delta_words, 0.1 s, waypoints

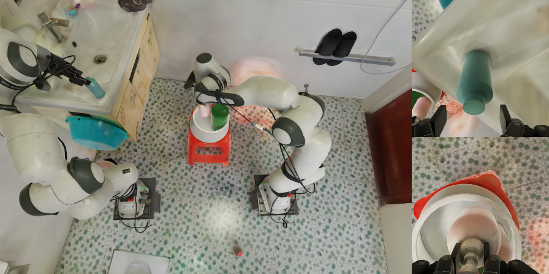R -11 1067 646, 0 100 -1, 39 1 92, 30. L -537 768 587, 29 92 26, -67 0 74, 66. Camera 1727, 0 93 37, 100 0 0

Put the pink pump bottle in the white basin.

R down 45 away 2 cw 1 close 29 L right 6 down 16 away 5 cw 1 close 8
